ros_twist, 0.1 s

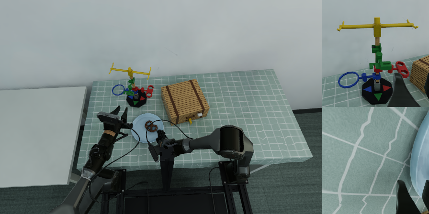R 172 53 38, 46 26 -85, 78 35 53, 21. L 257 211 259, 94 -31 -14, -32 -95 -5, 29. Camera -155 49 981, 50 -1 -87, -7 -100 -2

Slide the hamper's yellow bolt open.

right_twist: {linear: {x: 0.043, y: -0.078, z: 0.007}, angular: {x: 0.25, y: 0.17, z: -0.57}}
right_gripper: {position: 0.023}
left_twist: {linear: {x: 0.000, y: 0.000, z: 0.000}, angular: {x: 0.00, y: 0.00, z: 0.00}}
left_gripper: {position: 0.030}
